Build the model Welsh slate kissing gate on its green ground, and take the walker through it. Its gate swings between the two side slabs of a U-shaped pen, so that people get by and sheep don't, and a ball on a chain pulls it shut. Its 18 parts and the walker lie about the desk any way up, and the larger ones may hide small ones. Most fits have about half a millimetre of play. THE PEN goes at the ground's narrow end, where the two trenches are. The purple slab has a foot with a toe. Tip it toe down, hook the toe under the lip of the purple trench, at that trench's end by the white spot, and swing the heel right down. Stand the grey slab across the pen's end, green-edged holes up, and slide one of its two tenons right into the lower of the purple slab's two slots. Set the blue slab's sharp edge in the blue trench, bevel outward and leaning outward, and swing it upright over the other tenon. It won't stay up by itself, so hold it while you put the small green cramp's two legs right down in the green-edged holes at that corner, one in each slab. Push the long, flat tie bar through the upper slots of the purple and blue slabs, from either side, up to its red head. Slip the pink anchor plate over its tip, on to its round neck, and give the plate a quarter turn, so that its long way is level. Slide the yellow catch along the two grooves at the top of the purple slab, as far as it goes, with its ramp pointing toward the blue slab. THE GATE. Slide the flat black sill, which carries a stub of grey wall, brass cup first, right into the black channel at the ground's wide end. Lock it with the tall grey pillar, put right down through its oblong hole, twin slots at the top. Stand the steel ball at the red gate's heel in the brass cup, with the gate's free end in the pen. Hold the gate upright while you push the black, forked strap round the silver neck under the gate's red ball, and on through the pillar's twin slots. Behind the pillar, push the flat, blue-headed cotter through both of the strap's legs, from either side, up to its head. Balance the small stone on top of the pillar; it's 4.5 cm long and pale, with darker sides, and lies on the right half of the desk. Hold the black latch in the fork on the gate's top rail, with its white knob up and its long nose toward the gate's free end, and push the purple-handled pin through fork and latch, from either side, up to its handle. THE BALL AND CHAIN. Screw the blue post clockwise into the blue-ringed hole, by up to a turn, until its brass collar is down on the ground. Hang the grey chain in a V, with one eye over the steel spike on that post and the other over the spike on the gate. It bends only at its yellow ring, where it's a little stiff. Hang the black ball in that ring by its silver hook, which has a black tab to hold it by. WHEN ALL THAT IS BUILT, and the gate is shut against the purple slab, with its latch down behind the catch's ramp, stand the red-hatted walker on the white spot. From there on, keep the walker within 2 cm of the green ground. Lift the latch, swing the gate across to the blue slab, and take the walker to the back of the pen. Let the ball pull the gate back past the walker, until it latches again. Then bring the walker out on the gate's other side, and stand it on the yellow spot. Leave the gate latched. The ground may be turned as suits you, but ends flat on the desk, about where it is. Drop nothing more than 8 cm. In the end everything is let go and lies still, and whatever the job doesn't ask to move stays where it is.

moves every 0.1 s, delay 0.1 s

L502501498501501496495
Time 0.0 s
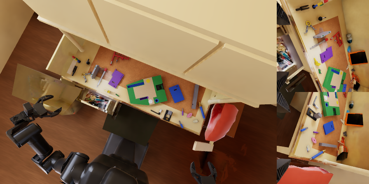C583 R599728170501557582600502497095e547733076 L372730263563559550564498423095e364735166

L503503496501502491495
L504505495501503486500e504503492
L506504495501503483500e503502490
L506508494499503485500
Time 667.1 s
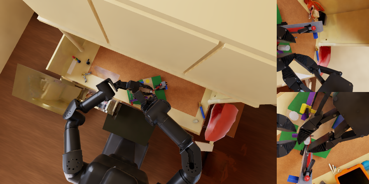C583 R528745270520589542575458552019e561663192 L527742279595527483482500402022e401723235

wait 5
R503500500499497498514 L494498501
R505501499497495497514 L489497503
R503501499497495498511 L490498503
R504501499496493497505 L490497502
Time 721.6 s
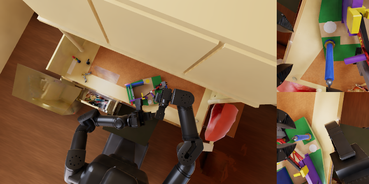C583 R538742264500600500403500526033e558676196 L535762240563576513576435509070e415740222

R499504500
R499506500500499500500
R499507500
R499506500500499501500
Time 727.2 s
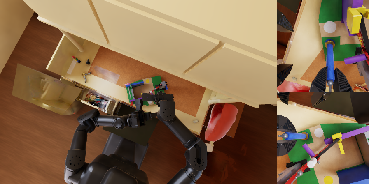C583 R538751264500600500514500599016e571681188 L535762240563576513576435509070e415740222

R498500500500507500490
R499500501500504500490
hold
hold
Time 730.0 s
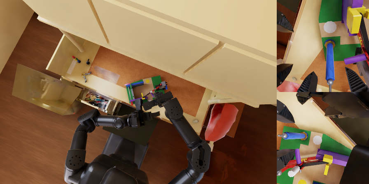C583 R537751264500600500456500590059e574680186 L535762240563576513576435509070e415740222

R502499501500483500500
R501499502500483500500
R501500501500483500500
R500501501500483500500
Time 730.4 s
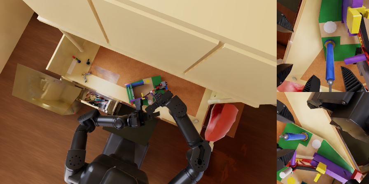C583 R537751263500600500434500575059e572680187 L535762240563576513576435509070e415740222

R501501501501483499500
R500500501501483499500
R500500501500482500500
R501500502500482500500
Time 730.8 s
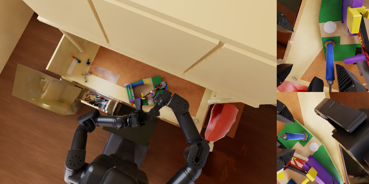C583 R537751263500600501417500555059e569681189 L535762240563576513576435509070e415740222

R501501502500483500500
R500500501500485500500
R500500501500486500500
R500500502500489500500
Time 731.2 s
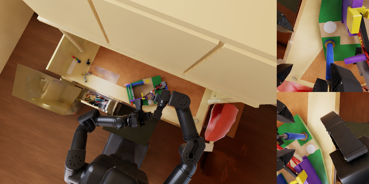C583 R538751263500600501405500532059e563681194 L535762240563576513576435509070e415740222

R500500502500492500500
R500500501500496500460
R500500501500500500460
R499500500500500500460
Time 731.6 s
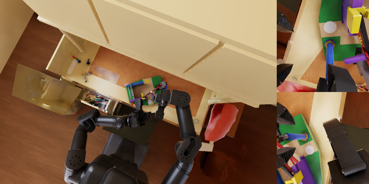C583 R538751264500600500403500523042e558681196 L535762240563576513576435509070e415740222

R499500500500500500467
R499500500500500500478
R499500500500500500485
R499500500500500500485
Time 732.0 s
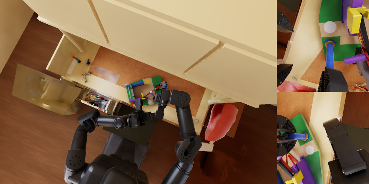C583 R538751264500600501403500523016e559681196 L535762240563576513576435509070e415740222

R499500500500500500485
R500500500500504500490
R500500500500508500490
R500500499500513500490
R500500499500516500490
R500500499500516500490
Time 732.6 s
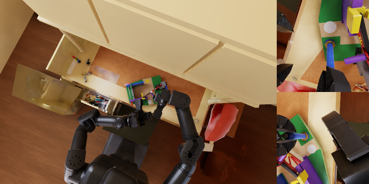C583 R538751264500600500408500538016e563681193 L535762240563576513576435509070e415740222

R500500499500517499490
R500500499500517499490
R500500499500517500490
R500500499500517500490
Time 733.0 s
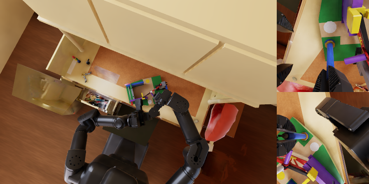C583 R538751264500600500421500561016e569681189 L535762240563576513576435509070e415740222

R500500499500517500490
R500500500500517500490
R500500500500517500490
R499500500501518500490
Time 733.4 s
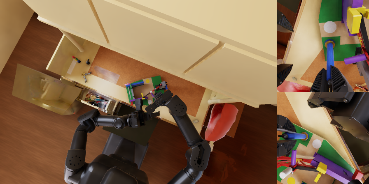C583 R538751264500600500439500579016e573680187 L535762240563576513576435509070e415740222

R499500499501518500490
R499500500500517500490
R500500500500517500490
R500500500500517500490
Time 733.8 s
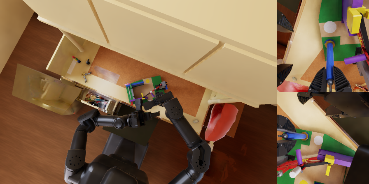C583 R538751264500600500463500593016e574680186 L535762240563576513576435509070e415740222

R499500500500517500490
R499500500500517500490
R499500500500517499490
R499500500500518500490
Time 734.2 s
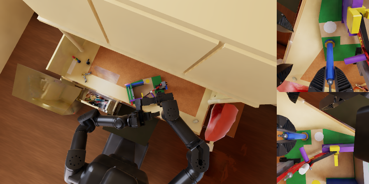C583 R538752264500600500488500599016e573680186 L535762240563576513576435509070e415740222

R499500500500518500490
R499500501500516500490
R499500501500514500490
R499500500501511500490
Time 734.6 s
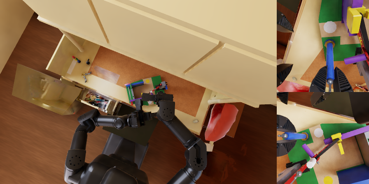C583 R538752264500600500514500599016e571681188 L535762240563576513576435509070e415740222

R499500500501508500490
R499500501500504500490
hold
hold
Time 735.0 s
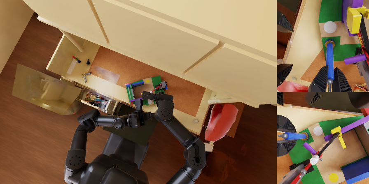C583 R538752264500600500524500597016e570681189 L535762240563576513576435509070e415740222

hold
hold
R500500501500500500540
R500500500500500500540
R501500500500500500539
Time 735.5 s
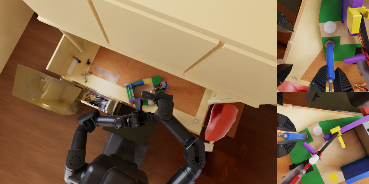C583 R537752264500600500523500597029e570681189 L535762240563576513576435509070e415740222

R501500500500500500521
R501500500500500500509
hold
hold
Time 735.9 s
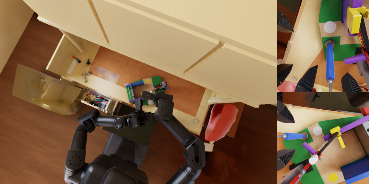C583 R537752264500600500523500597059e570681189 L535762240563576513576435509070e415740222

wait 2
R500500500500496500500
R500500500500492500500
R501499499500487499500
R501498499500484499500
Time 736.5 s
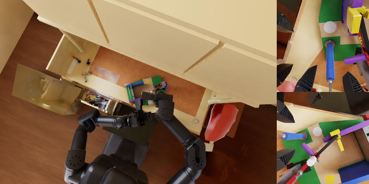C583 R537752264500600500515500599059e571681188 L535762240563576513576435509070e415740222

R501498500500483500500
R501499500500482500500
R503499500500483499500
R502499500500483499500
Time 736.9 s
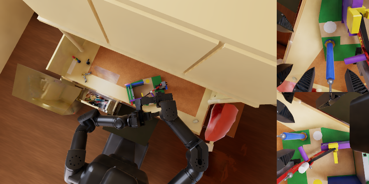C583 R537752264500600500488500599059e573680186 L535762240563576513576435509070e415740222

R502499501500483500500
R503499501500483500500
R503499501501483499500
R503499500500483499500
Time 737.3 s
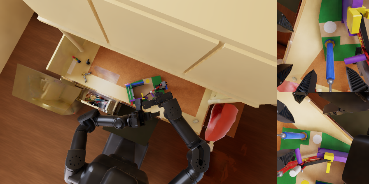C583 R537752264500600500462500593059e574680186 L535762240563576513576435509070e415740222

R502499501500483500500
R502499502500483500500
R500500501500482500500
R501500501500482499500
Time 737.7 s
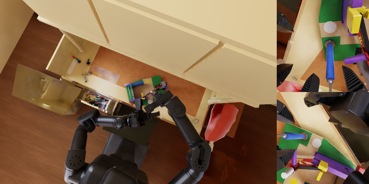C583 R537751264500600500439500580059e573680186 L535762240563576513576435509070e415740222

R501501501500483499500
R500500501501483500500
R500501501500483500500
R500501501500483500500
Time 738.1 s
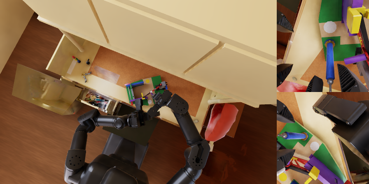C583 R537751263500600501420500561059e570681189 L535762240563576513576435509070e415740222

R500500501500483500500
R501500501500483500500
R500500502500484500500
R500500502500485500500
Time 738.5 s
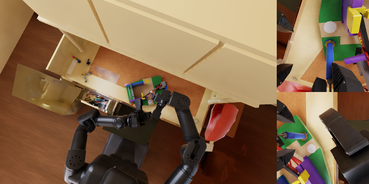C583 R537751263500600500407500538059e564681193 L535762240563576513576435509070e415740222

R500500502500489500500
R500500501500493499500
R500500501501497499460
R499500501501499500460
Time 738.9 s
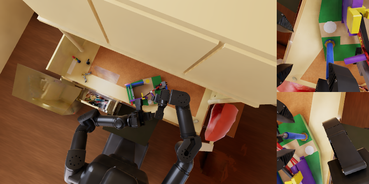C583 R538752264500600500403500524055e559682196 L535762240563576513576435509070e415740222

R499499500500499500460
R499499500500500500467
R499499501500500500478
R499500501500500500484
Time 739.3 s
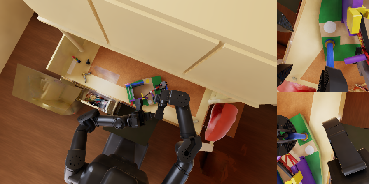C583 R538751264500600501403500523016e559681196 L535762240563576513576435509070e415740222

R499500500500500500484
R500500500500500500484
R500500500500504500490
R500500500500508500490
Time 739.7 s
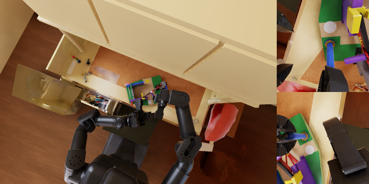C583 R537751264500600501403500525016e559681196 L535762240563576513576435509070e415740222

R500500499500513500490
R500500499500516500490
R500500499500516500490
R499500499500517500490
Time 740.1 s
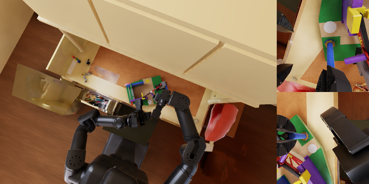C583 R538751264500600501410500544016e565681192 L535762240563576513576435509070e415740222

R499500499500517500490
R499500499500517500490
R499500499500517500490
R499500499500517500490
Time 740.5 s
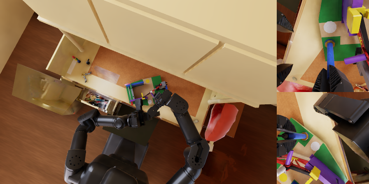C583 R538752264500600501425500566016e570681188 L535762240563576513576435509070e415740222

R499500499500517500490
R499500499500517500490
R499500499500517501490
R499500499500517501490
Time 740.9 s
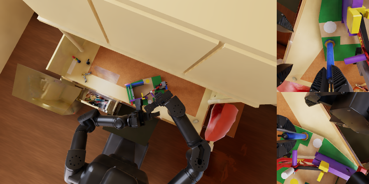C583 R538752264501600500445500583016e573681186 L535762240563576513576435509070e415740222

R499500499500518500490
R499500500500518500490
R499500500500517500490
R499500499500517500490
